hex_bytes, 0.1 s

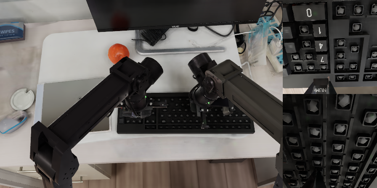R 97 843 311, -24 97 0, -2 0 -100, 0. L -73 806 279, -2 100 -9, 100 1 -2, 16. Camera 867, -7 91 40, 100 8 0

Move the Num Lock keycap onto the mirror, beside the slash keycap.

7FE807801800800800FFF7DF7427E37FC8177DAFFF
